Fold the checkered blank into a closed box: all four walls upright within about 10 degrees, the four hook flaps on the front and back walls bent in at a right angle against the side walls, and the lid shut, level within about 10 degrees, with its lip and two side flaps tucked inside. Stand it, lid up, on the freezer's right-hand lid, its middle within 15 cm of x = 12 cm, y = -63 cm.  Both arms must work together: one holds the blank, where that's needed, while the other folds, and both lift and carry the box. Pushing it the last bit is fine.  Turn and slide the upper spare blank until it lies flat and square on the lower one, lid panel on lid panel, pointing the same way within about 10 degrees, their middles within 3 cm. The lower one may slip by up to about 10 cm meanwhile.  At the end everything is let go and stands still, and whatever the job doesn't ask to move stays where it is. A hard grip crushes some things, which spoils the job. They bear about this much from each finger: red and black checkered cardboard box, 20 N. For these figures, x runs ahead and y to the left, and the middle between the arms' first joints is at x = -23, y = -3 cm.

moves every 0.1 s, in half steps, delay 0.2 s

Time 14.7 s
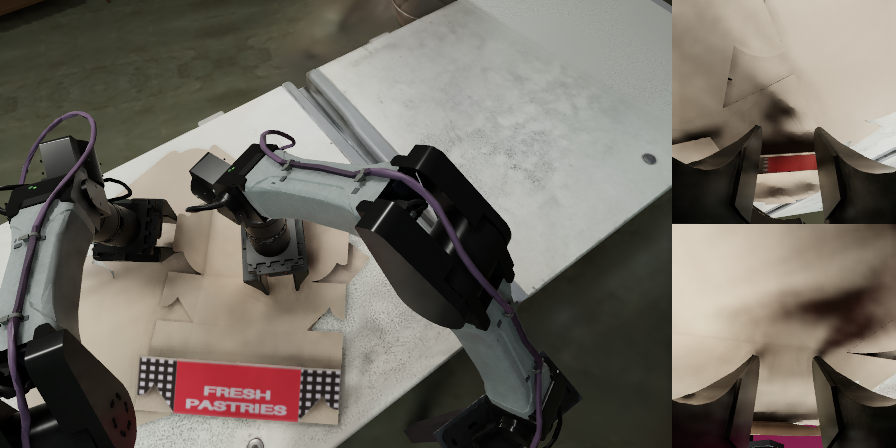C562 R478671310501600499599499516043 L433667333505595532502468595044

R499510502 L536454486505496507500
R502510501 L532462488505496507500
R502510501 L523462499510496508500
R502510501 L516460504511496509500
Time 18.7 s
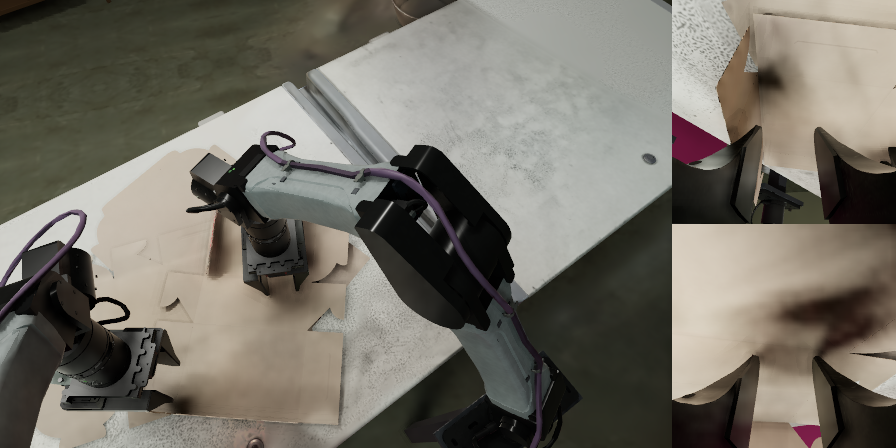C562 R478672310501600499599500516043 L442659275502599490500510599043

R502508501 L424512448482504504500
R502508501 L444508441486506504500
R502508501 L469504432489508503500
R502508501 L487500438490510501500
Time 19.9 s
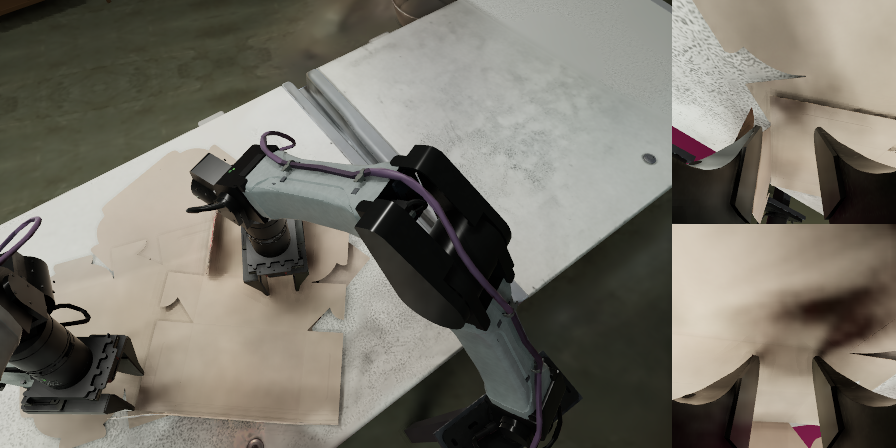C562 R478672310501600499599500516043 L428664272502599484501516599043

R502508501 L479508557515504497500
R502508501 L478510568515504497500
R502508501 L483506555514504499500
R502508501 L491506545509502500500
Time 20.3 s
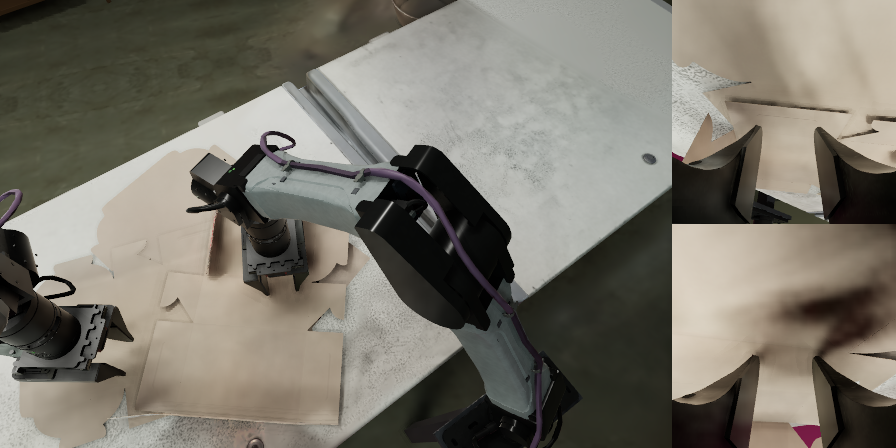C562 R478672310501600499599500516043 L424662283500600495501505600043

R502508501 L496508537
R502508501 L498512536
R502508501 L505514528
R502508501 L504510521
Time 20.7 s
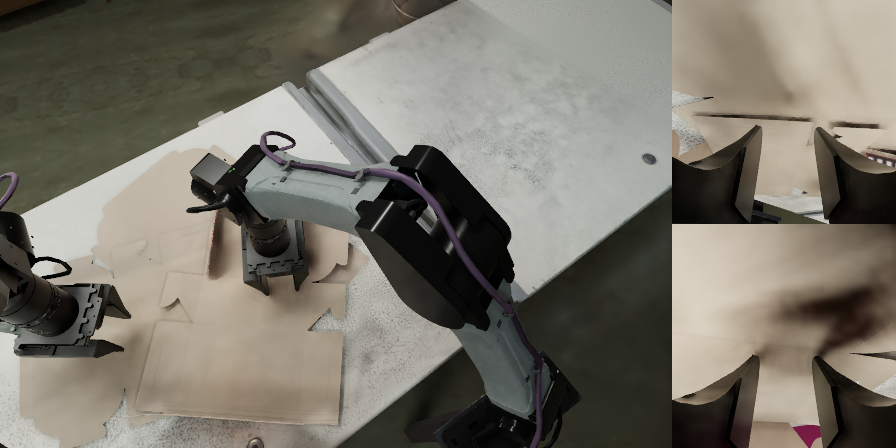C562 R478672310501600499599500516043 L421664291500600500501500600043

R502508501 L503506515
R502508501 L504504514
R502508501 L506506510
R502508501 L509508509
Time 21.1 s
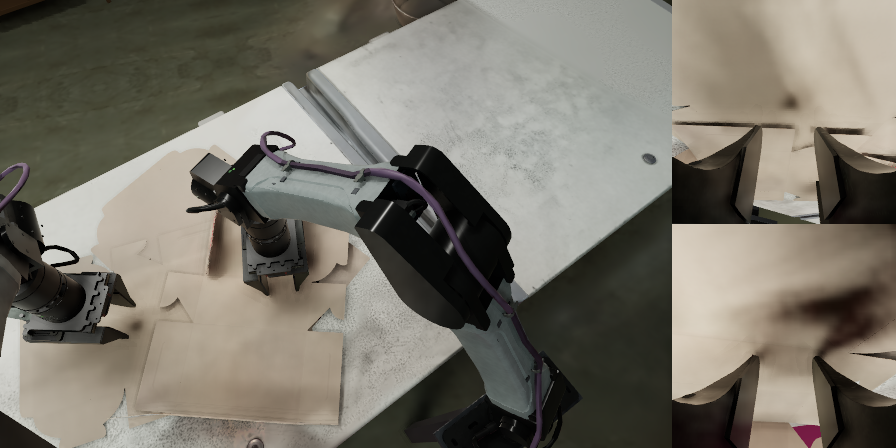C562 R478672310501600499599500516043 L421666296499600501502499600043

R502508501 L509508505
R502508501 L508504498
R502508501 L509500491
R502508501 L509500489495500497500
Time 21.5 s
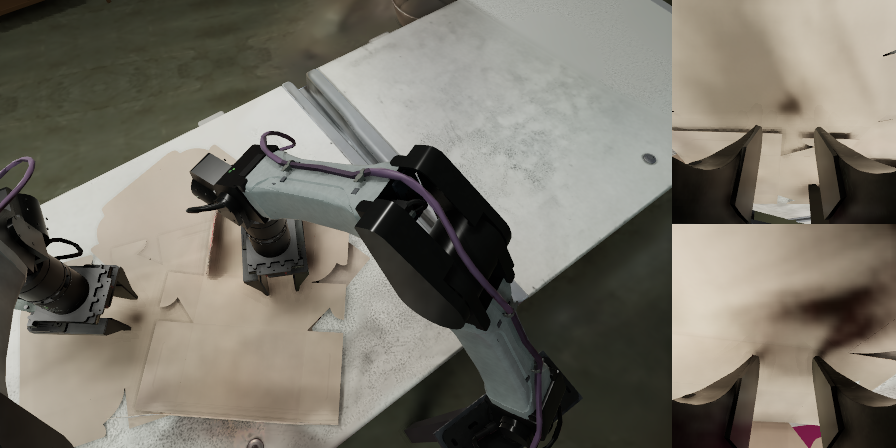C562 R478672310500600499599500516043 L420667299499600502502498600043

R502508501 L509500489
R502508501 L508500490
R502508501 L508498490
R502508501 L507500492
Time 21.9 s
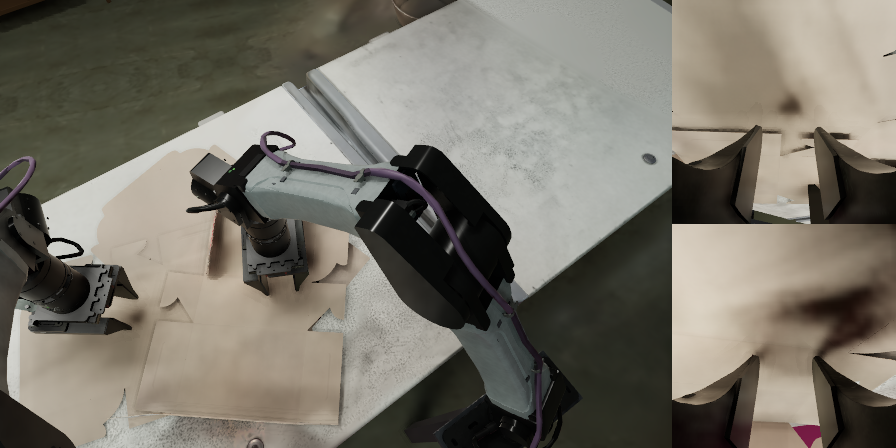C562 R478672310500600499599500516043 L421667299499600502502498600043

R502508501 L503500495
R502508501
R502508501
R502508501
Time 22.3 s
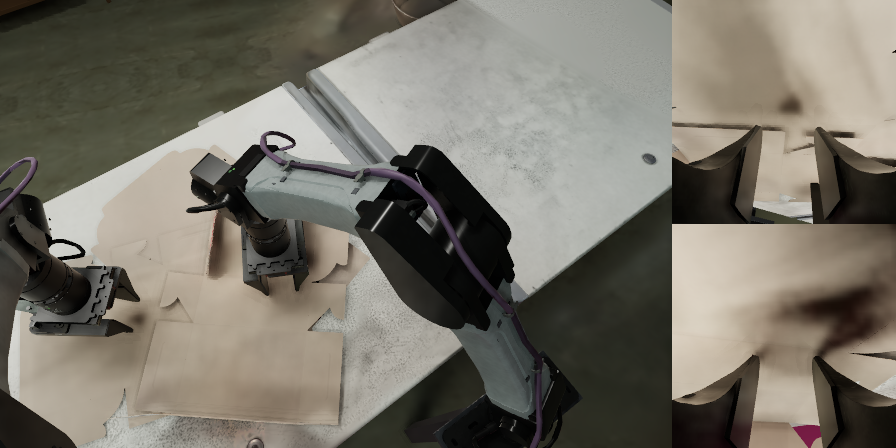C562 R478672310500600499599500516043 L421667298500600500502500600043

R502508501
R502508501 L505510503500502500500
R502508501 L510518506500504500500
R502508501 L514522508500506500500
R502508501 L513528510500506500500
R502508501 L510530508
R502508501 L503532506
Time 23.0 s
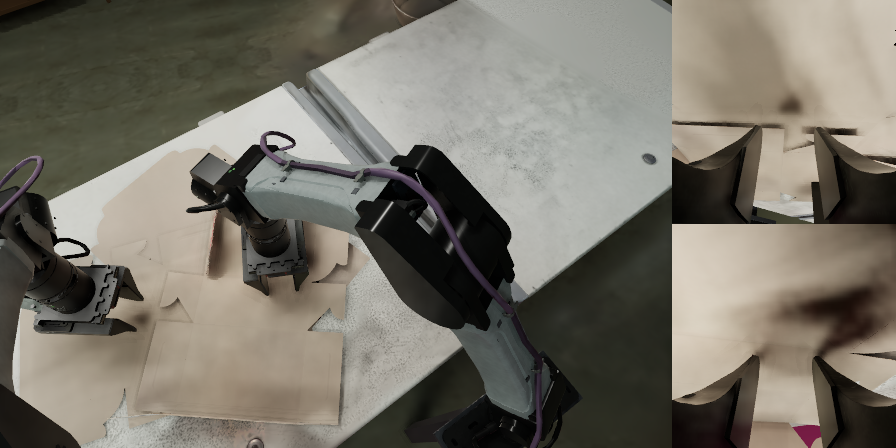C562 R478672310500600499599500516043 L423667299500600500504500600043

R502508501 L502532505
R502508501 L501532507
R502508501 L500530509
R502508501 L500524509
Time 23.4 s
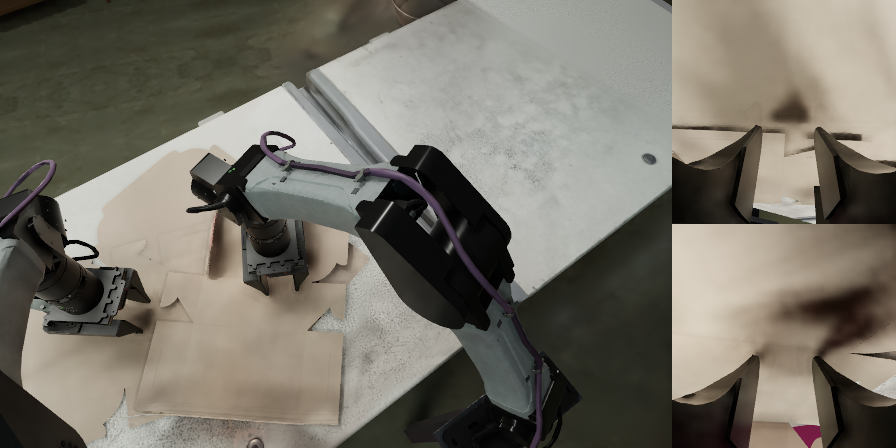C562 R478672310500600499599500516043 L424670298501600499505501600043

R502508501 L497520510
R502508501 L498516508
R502508501 L496516507
R502508501 L497516505
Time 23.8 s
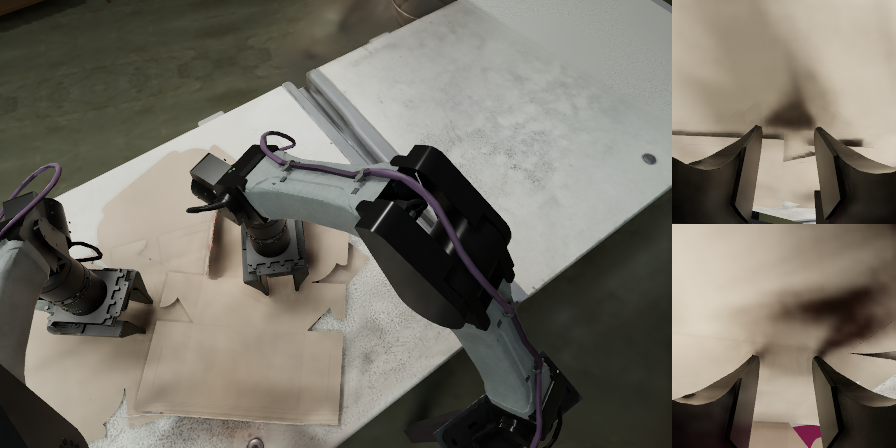C562 R478672310500600499599500516043 L424671299501600499505501600043

R502508501 L498514503
R502508501 L498510503
R502508501 L498504503
R502508501 L498504503
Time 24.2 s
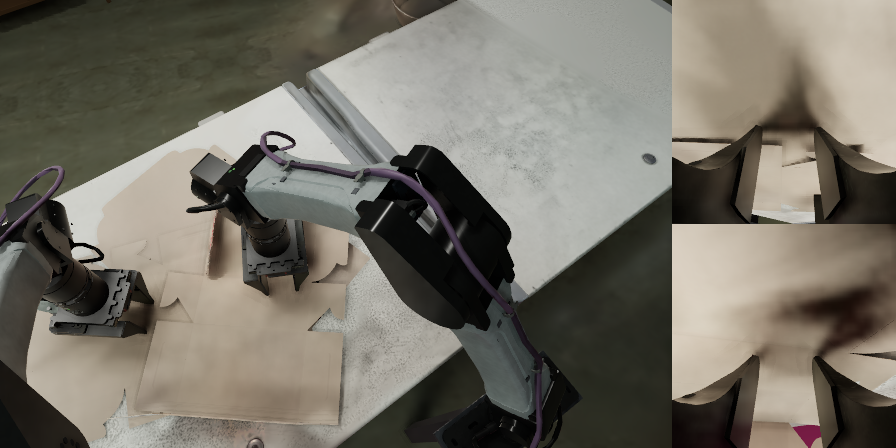C562 R478672310500600499599500516043 L424672299501600499505501600043

R502508501 L499504502
R502508501 L500504500
R502508501
R502508501
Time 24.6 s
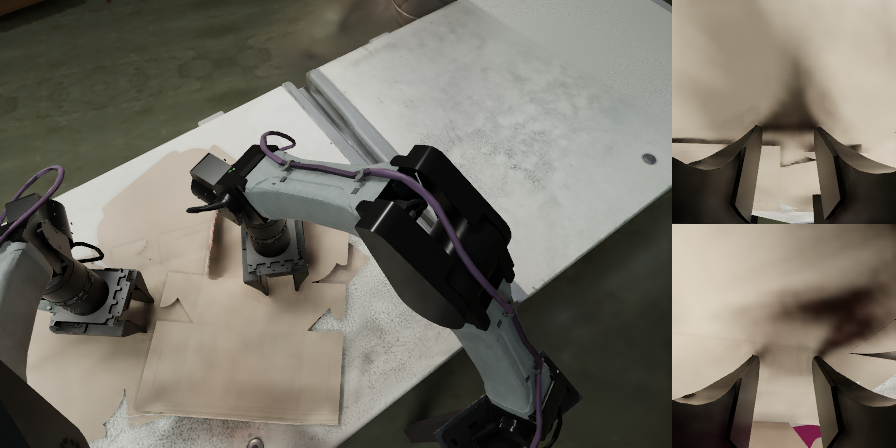C562 R478672310500600499599500516043 L424673299500600500505500600043

R502508501
R502508501
R502508501 L501492498
R502508501 L501482498
R502508501 L504486500
R502508501 L507492499
R502508501 L512496500
R502508501 L512496500
R502508501 L510496499
R502508501 L510496499
R502508501 L510496499
R502508501 L512496500
R502508501 L510494499
R502508501 L512494500
R502508501 L512494500
R502508501 L512494500
R502508501 L517494498
R502508501 L522494498
R502508501 L529494498
R502508501 L529494498
R502508501 L525494496
R502508501 L519494495
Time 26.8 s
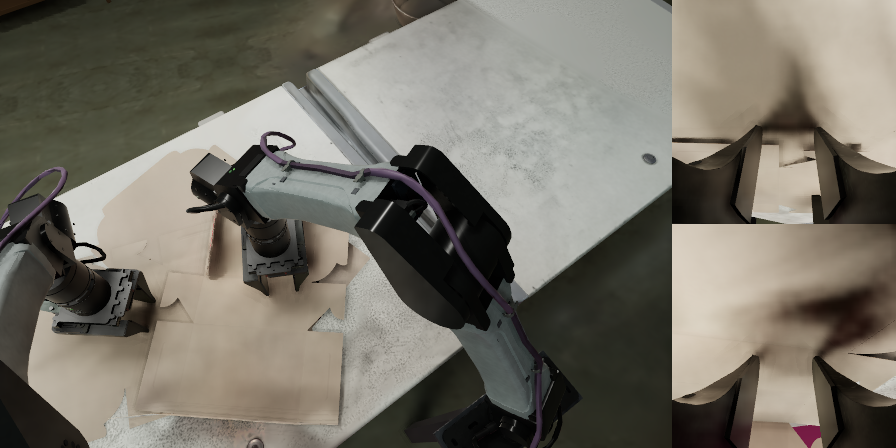C562 R478672310500600499599500516043 L425673300500600501505499600043

R502508501 L515494494
R502508501 L515494494
R502508501 L515494494
R502508501 L515494494
R502508501 L515494494
R502508501 L515494494
R502508501 L515492494
R502508501 L515488494
R502508501 L515488494
R502508501 L515490494
R502508501 L515490494
R502508501 L515488494
R502508501 L515488494
R502508501 L515488494
R502508501 L515490494
R502508501 L515490494
R502508501 L516486495
R502508501 L517484494
R502508501 L517480494
R502508501 L517476494
R502508501 L517470494
R502508501 L516466495
R502508501 L515460494
R502508501 L515452494
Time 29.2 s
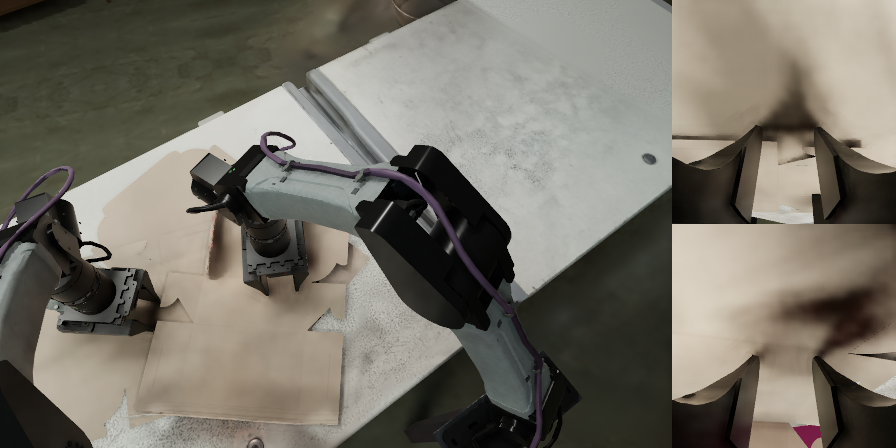C562 R478672310500600499599500516043 L426673300500600501505499600043

R502508501 L511444492
R502508501 L508436493
R502508501 L508438493
R502508501 L507442492
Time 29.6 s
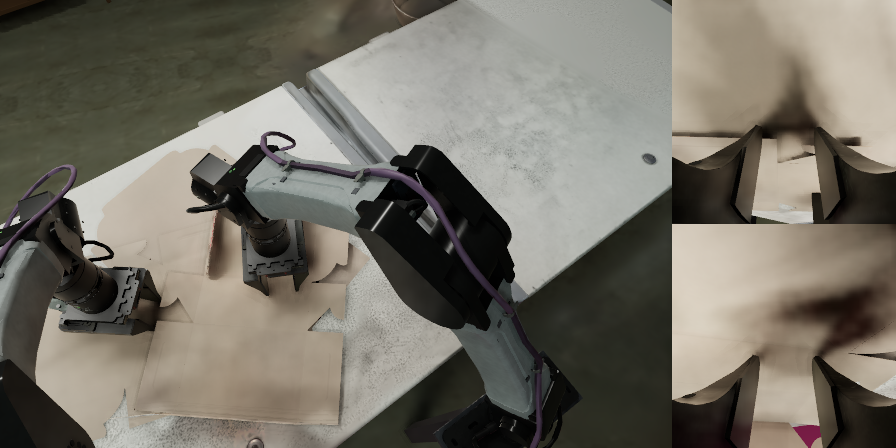C562 R477672310500600498599500516043 L427672300500600500505500600043

R502508501 L506446494
R502508501 L506448494
R502508501 L506448494
R502508501 L506450494
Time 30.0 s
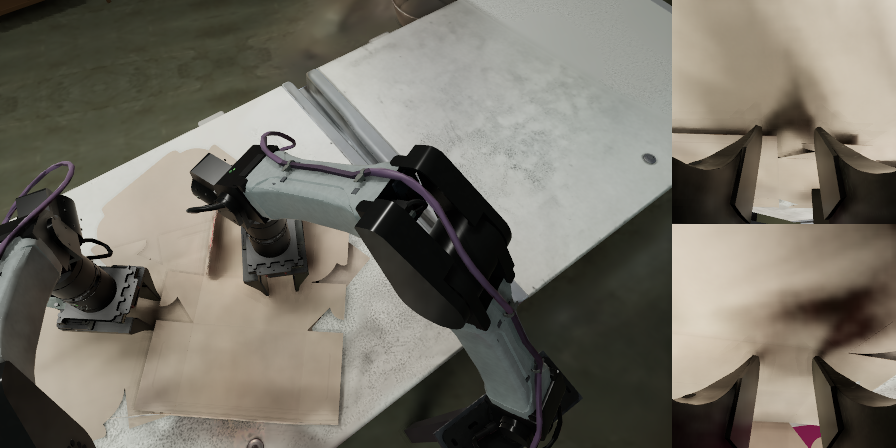C562 R477672310500600498599500516043 L427671300500600500505500600043

R502508501 L506454494
R502508501 L505462496
R502508501 L501470498
R502508501 L499484502
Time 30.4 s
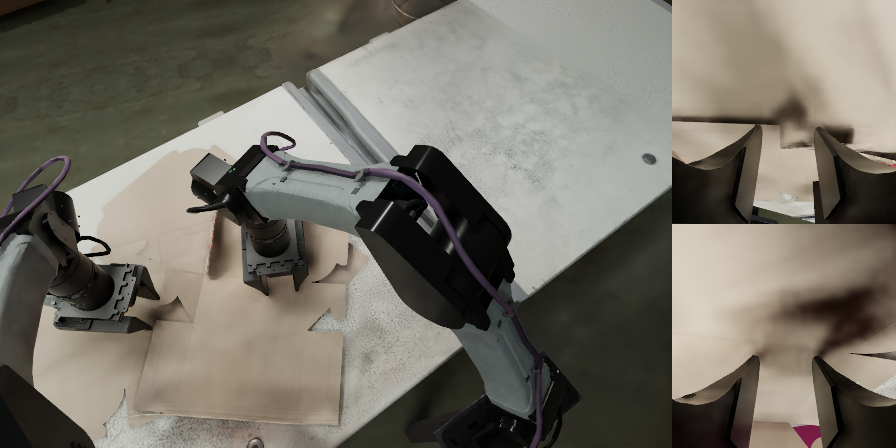C562 R477672310500600498599500516043 L428668299501600499505501600043

R502508501 L496496503
R502508501 L496504503
R502508501 L496504503
R502508501 L496504503
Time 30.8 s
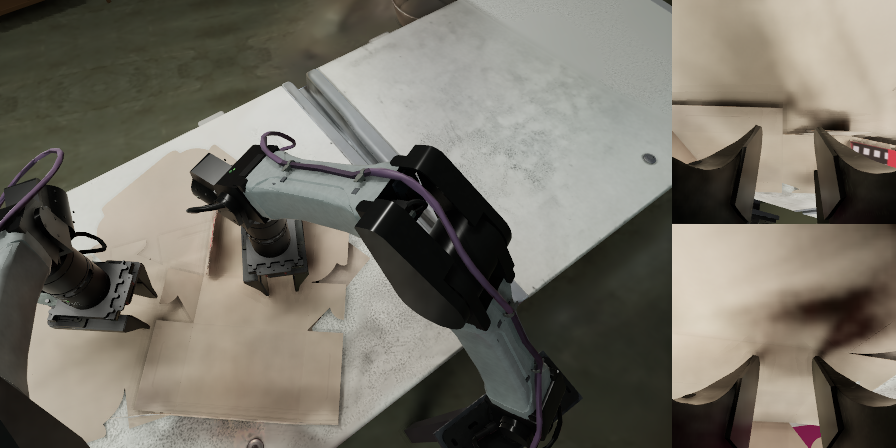C562 R477672310500600498599500516043 L429664299501600499505501600043

R502508501 L496504503
R502508501 L496504503
R502508501 L496504503
R502508501 L496504503
R502508501 L496504503
R502508501 L496504503
R502508501 L498504503
R502508501 L498504503
R502508501 L499504502
R502508501
R502508501
R502508501
R502508501
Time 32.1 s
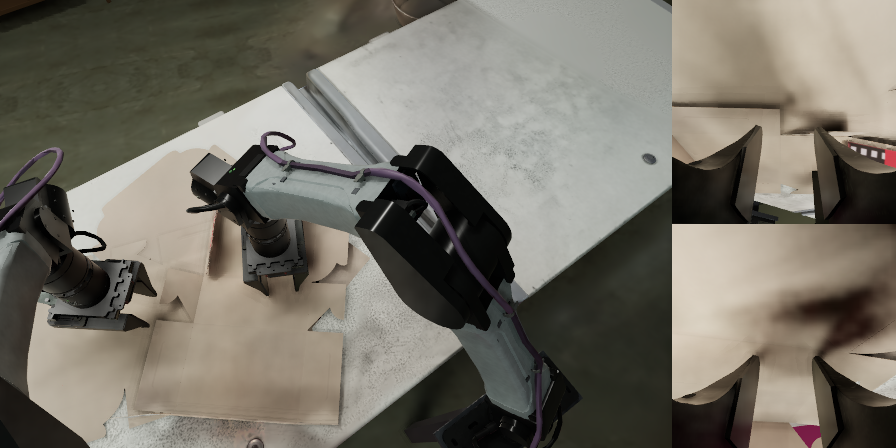C562 R477672310500600498599500516043 L428664300500600500505500600043

R502508501
R502508501 L482502495
R502508501 L467502493
R502508501 L467502493
R502508501 L473516494
R502508501 L489530491497506498500
R502508501 L498540495495508497500
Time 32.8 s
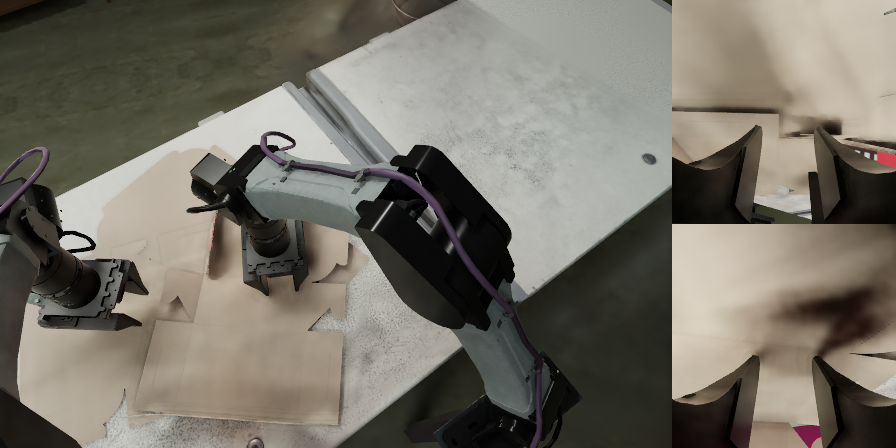C562 R477672310500600498599500516043 L425663300499600502503498600043

R502508501 L499544493495508497500
R502508501 L503546490492506498500
R502508501 L509548489492506498500
R502508501 L510550490493506496500
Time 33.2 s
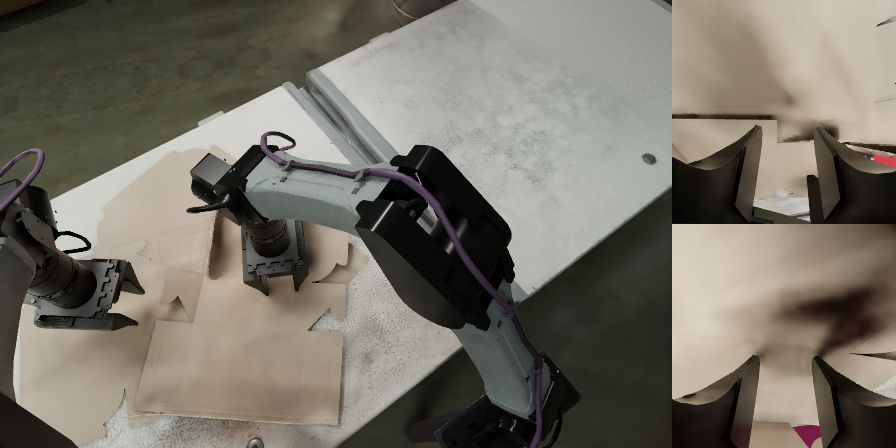C562 R477672310500600498599500516043 L424664300499600503503497600043

R502508501 L510550490493506496500
R502508501 L508546493493504496500
R502508501 L507540492493504496500
R502508501 L507536492493504496500
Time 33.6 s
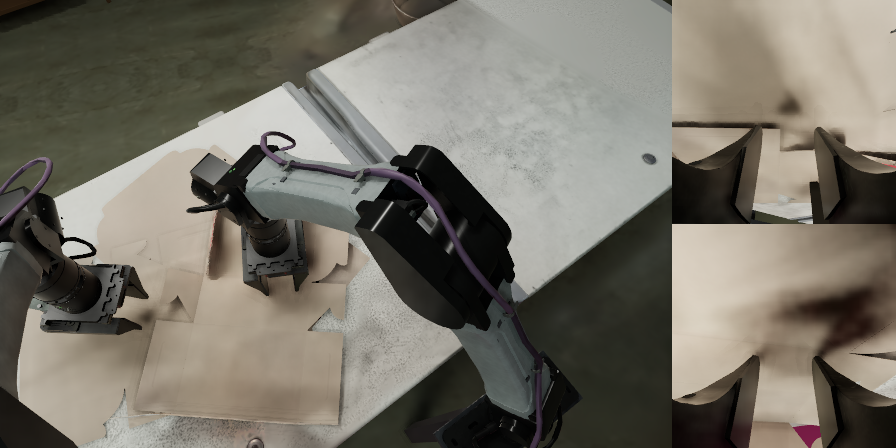C562 R477672310500600498599500516043 L424667299499600503503497600043

R502508501 L508534490492504498500
R502508501 L508532490492506498500
R502508501 L508532490490506497500
R502508501 L508532490491506495500
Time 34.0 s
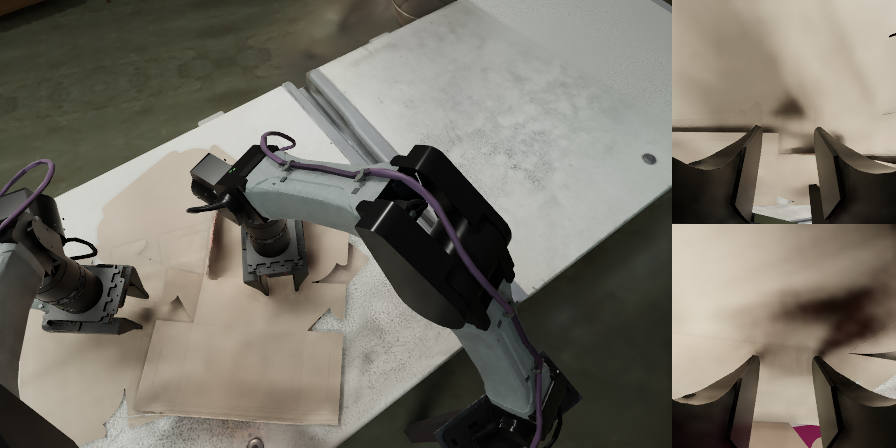C562 R477672310500600498599500516043 L424668300498600503503497600043

R502508501 L509526491493504496500
R502508501 L507514495497504498500
R502508501 L504502497
R502508501
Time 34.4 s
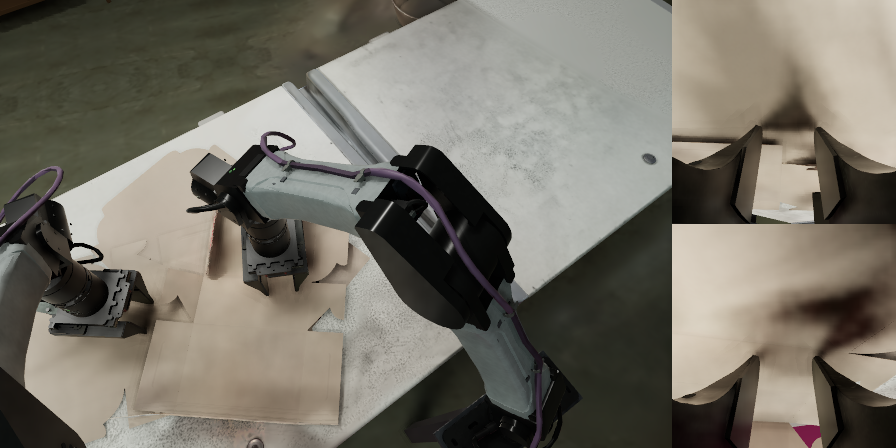C562 R477672310500600498599500516043 L425672299500600500504500600043

R502508501
R502508501
R502508501 L506498501
R502508501 L511498504
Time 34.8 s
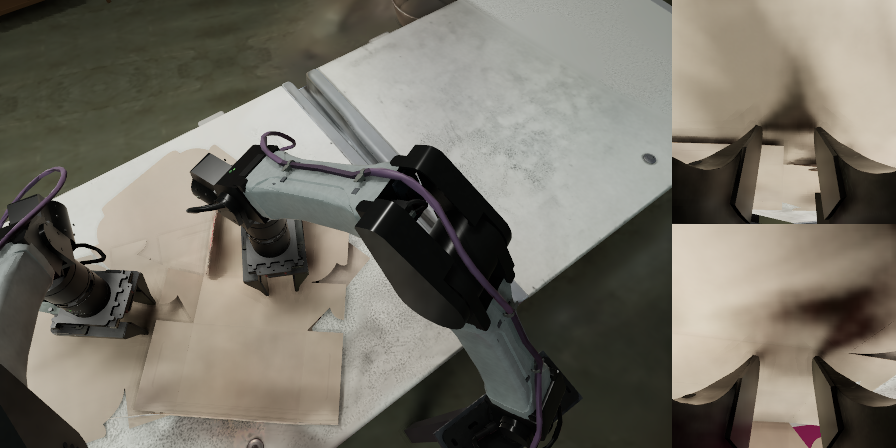C562 R477672310500600498599500516043 L425672299500600500505500600043

R502508501 L515498506
R502508501 L518496508
R502508501 L512496507
R502508501 L507496504
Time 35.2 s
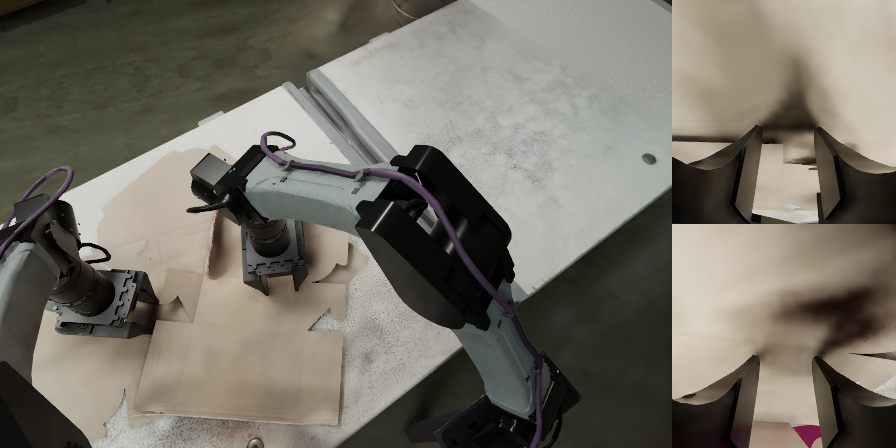C562 R477672310500600498599500516043 L427672299500600500507500600043

R502508501 L505496503
R502508501 L505496503
R502508501 L505494503
R502508501 L505496503
R502508501 L505496503
R502508501 L505496503
R502508501 L505496503
R502508501 L506488501
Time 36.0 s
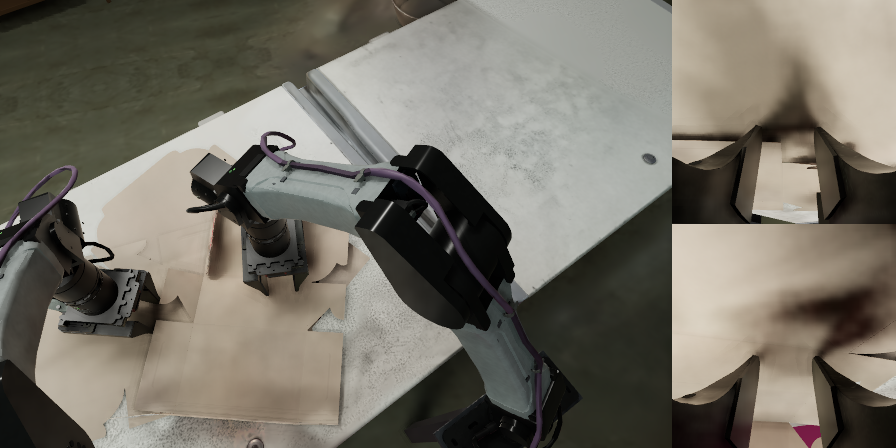C562 R477672310500600498599500516043 L427673299500600500507500600043

R502508501 L507480499
R502508501 L507472499
R502508501 L510464499
R502508501 L510454499
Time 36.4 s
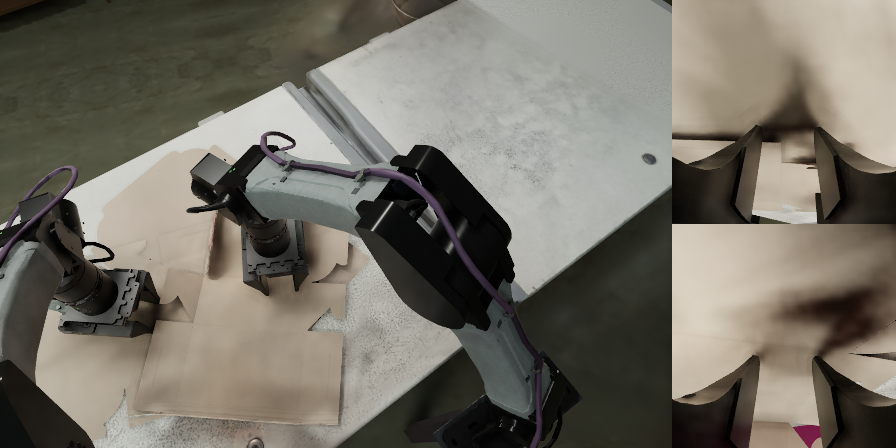C562 R477672310500600498599500516043 L427673299500600499506501600043

R502508501 L510444499
R502508501 L508440498
R502508501 L505434498
R502508501 L491440500502500492500
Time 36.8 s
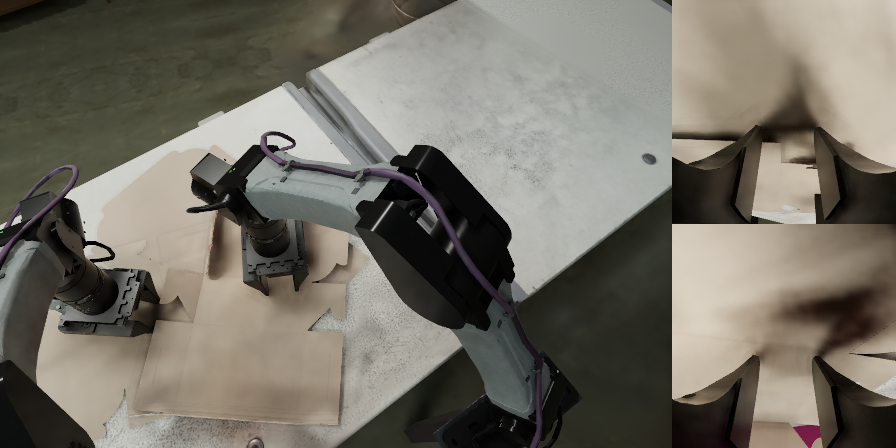C562 R477672310500600498599500516043 L427672299499600499505501600043

R502508501 L472448501502500485500
R502508501 L469470501502500476500
R502508501 L473504492497502469500
R502508501 L484530475490504469500
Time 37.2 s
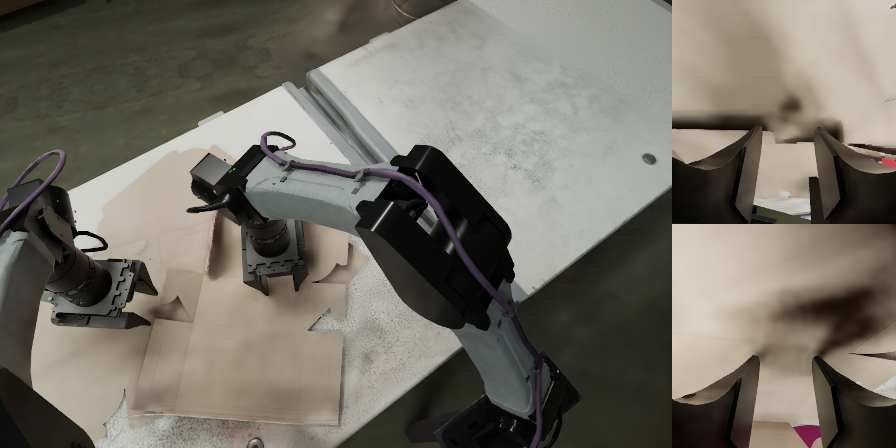C562 R477672310500600498599500516043 L427665302501600502505498600043

R502508501 L500534470489506466500
R502508501 L507518479494506469500
R502508501 L504506489498506471500
R502508501 L499502490499504474500
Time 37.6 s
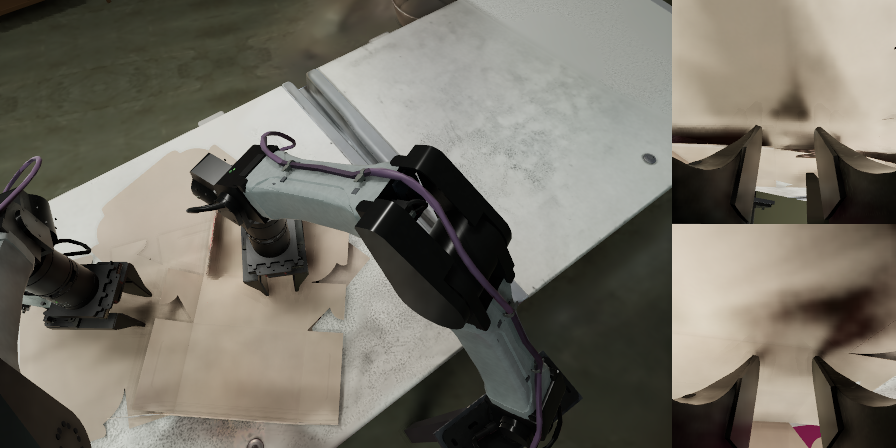C562 R477672310500600498599500516043 L425670301514599499504500600043

R502508501 L502504485498504476500
R502508501 L508504482497502477500
R502508501 L511502481497502477500
R502508501 L505502482496502482500
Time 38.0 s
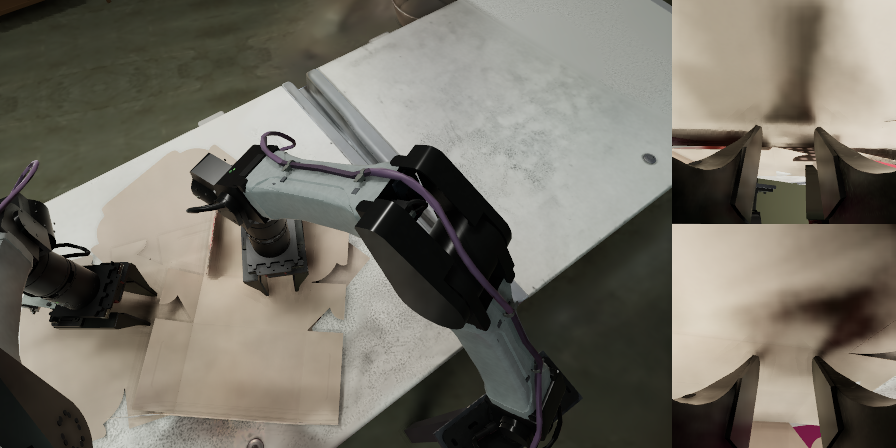C562 R477672310500600498599500516043 L426671302522597500505499600043

R502508501 L501502482496502486500
R502508501 L496500482497502489500
R502508501 L494498483497502489500
R502508501 L494500483496502491500
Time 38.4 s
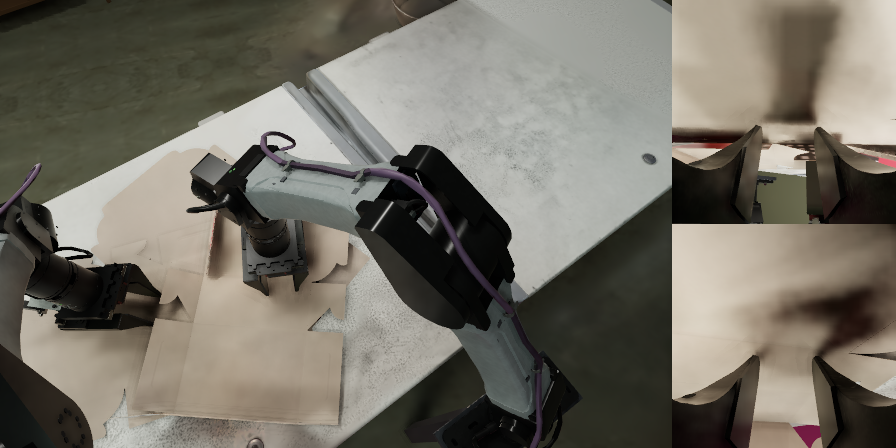C562 R477672310500600498599500516043 L428671302527596500505499600043

R502508501 L492500482496502491500
R502508501 L493500484497502494500
R501508503 L496498491
R502508501 L499496497
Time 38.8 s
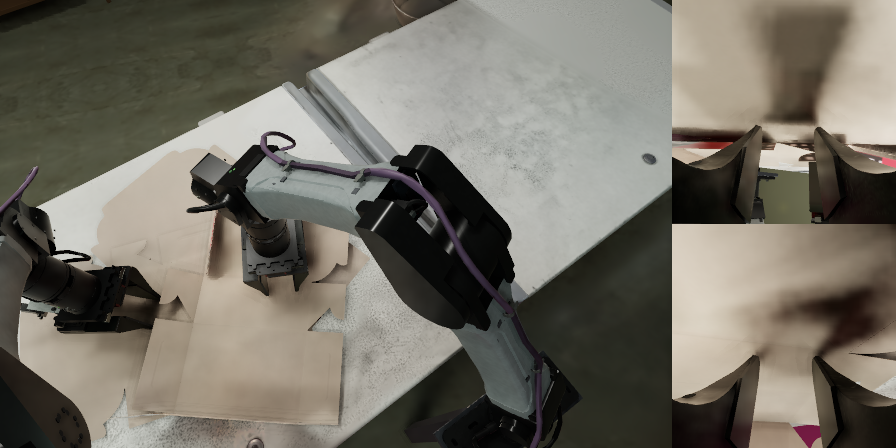C562 R477672310500600498599500516043 L428672300529596499505500600043

R501508503 L502496501
R501508503
R501508503
R501508503
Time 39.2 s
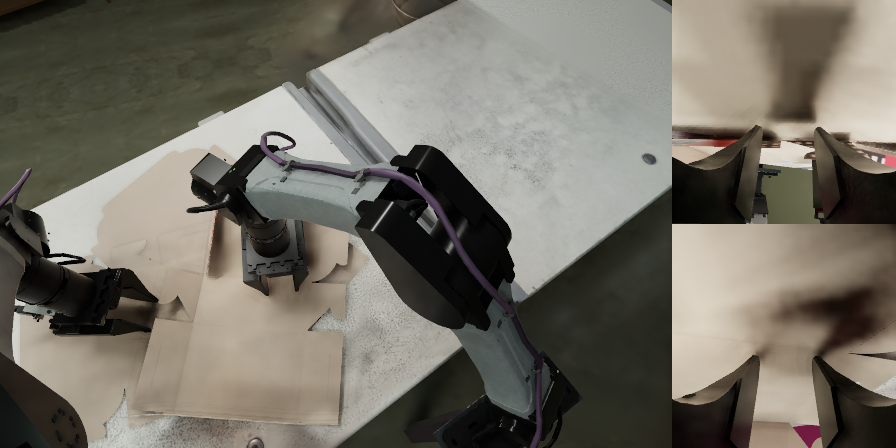C562 R477672310500600498599500516043 L427671299531595498506500600043

R501508503
R501508503 L511502501500500496500
R501508503 L518504501499500493500
R501508503 L522492498499500490500
R501508503 L523480497499500490500
R501508503 L524470495498498492500
R501508503 L526464499497496496500
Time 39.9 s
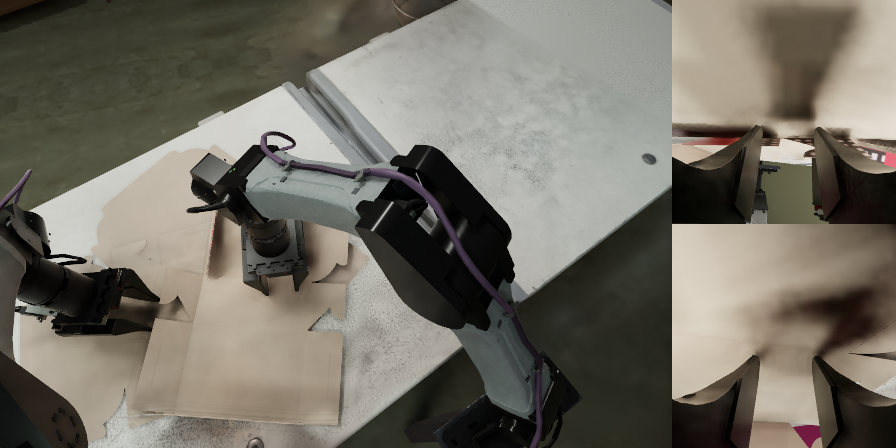C562 R477672310500600498599500516043 L428671299533594498505500600043

R501508503 L532458500497492501500
R501508503 L538452501498490503500
R501508503 L543446501499486511500
R501508503 L539442504501484519500
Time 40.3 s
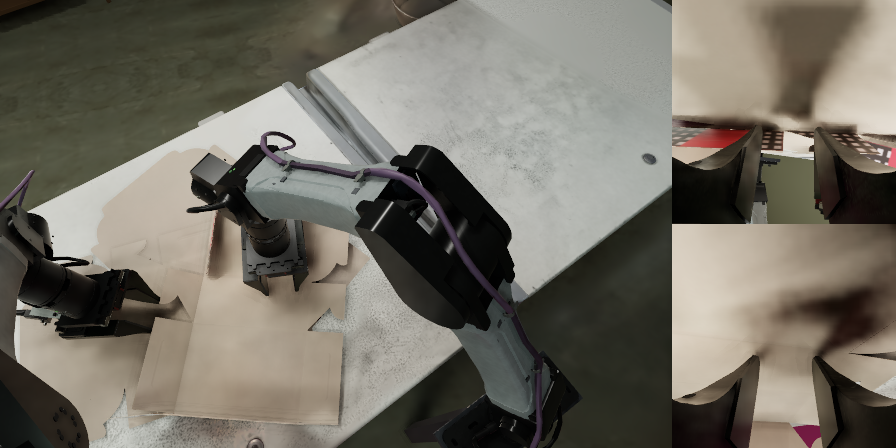C562 R477672310500600498599500516043 L431670298536593496504503600043

R501508503 L527444508505484524500
R501508503 L516456513508486527500
R501508503 L507468513508486527500
R501508503 L505476512507488529500
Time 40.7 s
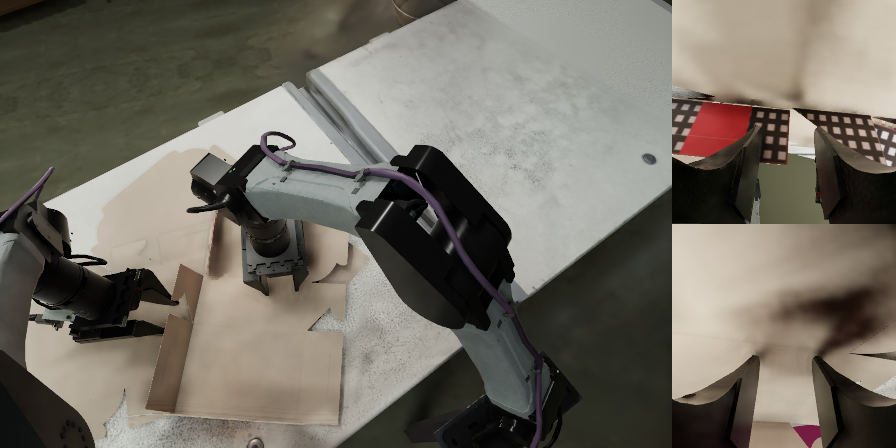C562 R477672310500600498599500516043 L438665297534594494500507600043

R501508503 L502478513509490525500
R501508503 L503476515510494526500
R501508503 L503474515510494526500
R501508503 L498474515512494523500
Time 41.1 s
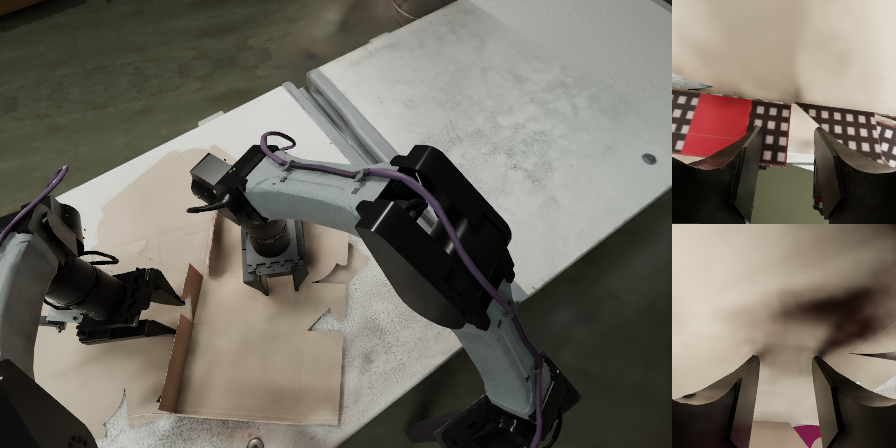C562 R477672310500600498599500516043 L441665296528596494496508600043

R501508503 L497474514512496520500
R501508503 L492474514512496516500
R501508503 L489474515511496513500
R501508503 L490474513511496513500
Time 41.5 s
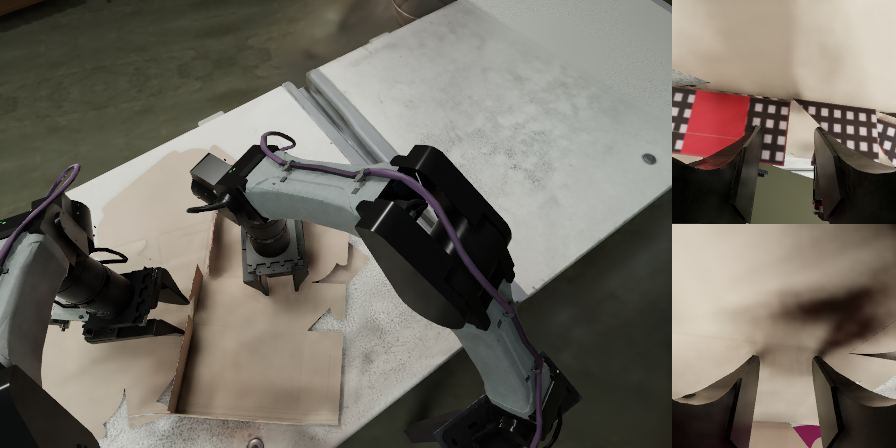C562 R477672310500600498599500516043 L442665296524597494496507600043

R501508503 L490474513511496513500
R501508503 L491476511509496512500
R501508503 L494482510507498508500
R501508503 L497494505504498505500
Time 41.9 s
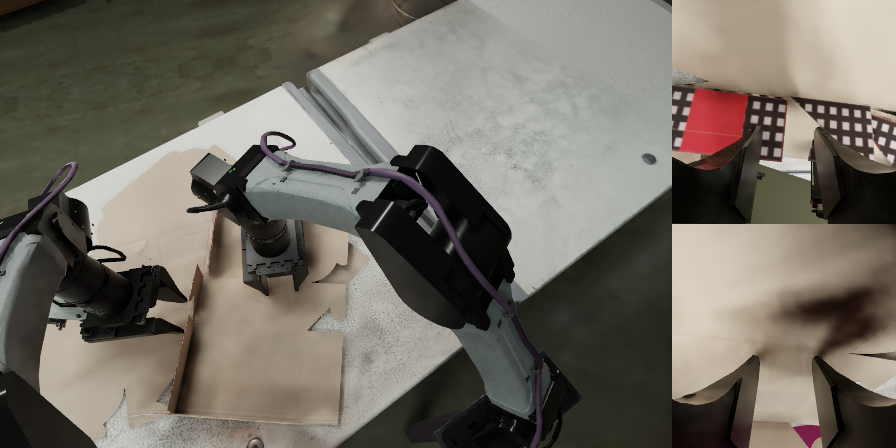C562 R477672310500600498599500516043 L442663297521598497494505600043

R501508503 L499504502
R501508503 L500504500
R501508503
R501508503
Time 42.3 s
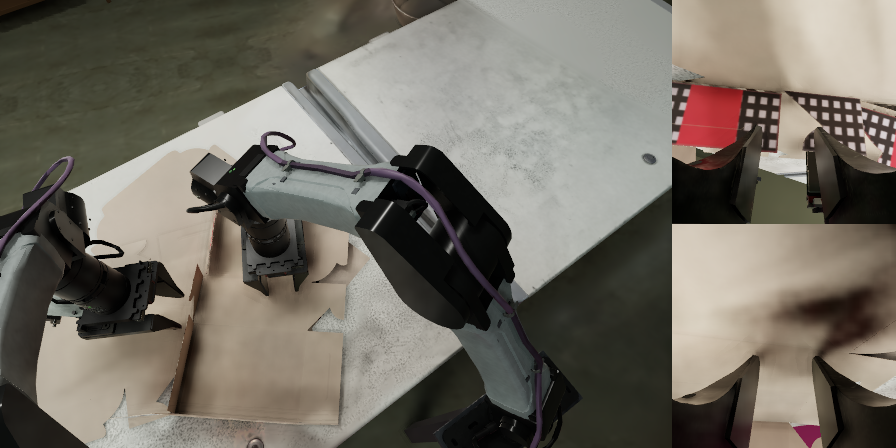C562 R477672310500600498599500516043 L441662298518598499493502600043

R501508503
R501508503 L497472501
R501508503 L495444502
R501508503 L509442500499502513500
R501508503 L526454494499502527500
R501508503 L545472484496500537500
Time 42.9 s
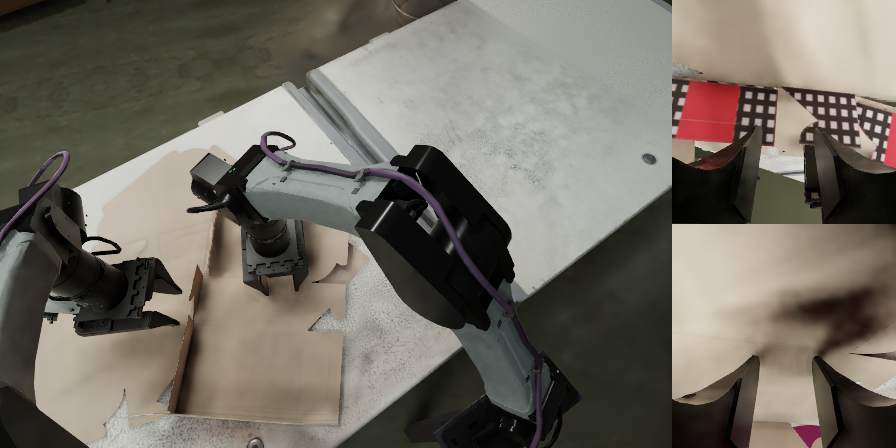C562 R477672310500600498599500516043 L440659300517599501493500600043

R501508503 L553488484495498541500
R501508503 L529514493499496547500
R501508503 L504532500503492548500
R501508503 L488536505504492541500
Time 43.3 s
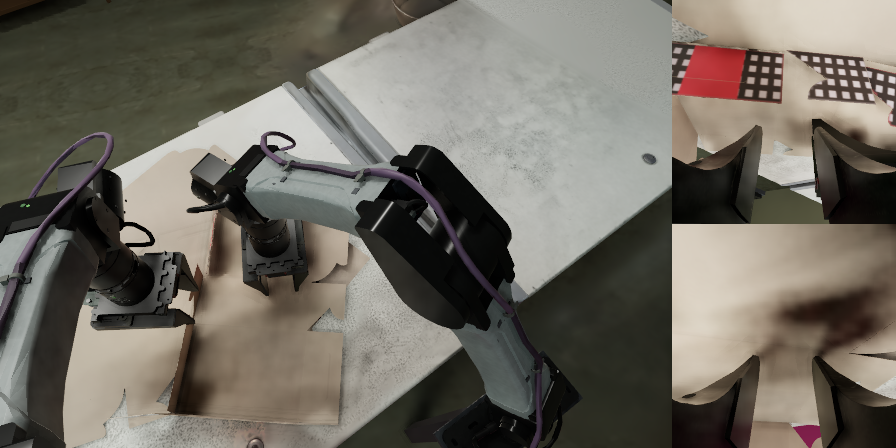C562 R477672310500600498599500516043 L450653298500600500497500600043

R501508503 L474528510505492532500
R501508503 L468518516508492527500
R501508503 L464508514506494517500
R501508503 L467506509505496512500
